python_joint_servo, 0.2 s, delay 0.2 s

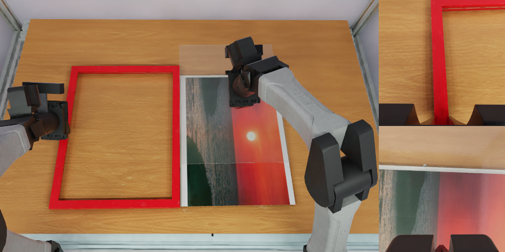R joints 22 120 97 -45 6 17, 421 -144 61, 38 4 -93, 6 -100 -2, 0. L joints 9 96 51 -13 7 10, 357 349 24, 55 -4 -83, -5 -100 1, 19. Camera 18 5 843, 40 -1 -92, 0 -100 2
right.servo_j([0.381, 2.096, 1.687, -0.787, 0.104, 0.302])
right.gripper.move(0.000)
left.servo_j([0.156, 1.671, 0.897, -0.221, 0.120, 0.169])
left.gripper.move(0.019)

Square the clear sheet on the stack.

right.servo_j([0.420, 2.093, 1.612, -0.705, 0.157, 0.368])
left.gripper.move(0.000)
